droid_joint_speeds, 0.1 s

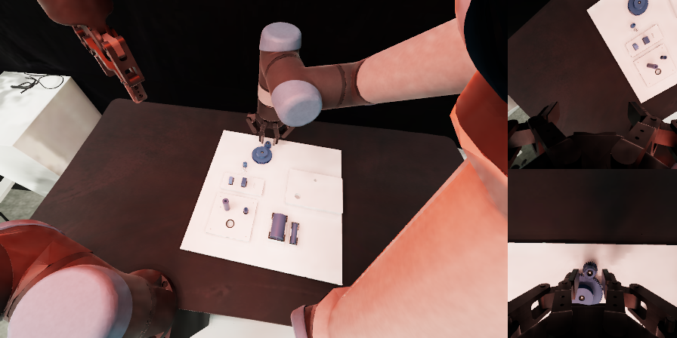R joints -168 -76 121 -135 -90 21, 439 -18 49, -1 0 -100, -16 -99 0, 30. L joints -205 -117 115 -89 -89 18, 332 248 309, 2 1 -100, -67 -74 -2, 85. Camera 26 23 548, 52 0 -85, 3 -100 2

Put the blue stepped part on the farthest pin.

[0.00, -0.21, -0.14, 0.37, 0.00, 0.00, 0.17, 0.00, 0.00, 0.00, 0.00, 0.00, 0.00, 0.00]
